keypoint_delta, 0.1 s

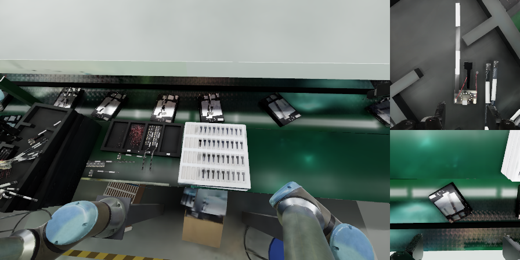R 494 343 257, 3 89 46, -100 -1 8, 88. L -811 578 272, -4 100 0, 69 3 -72, 49. Camera 886, -4 90 44, 100 4 0

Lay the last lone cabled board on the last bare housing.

L499528500503501498496501504
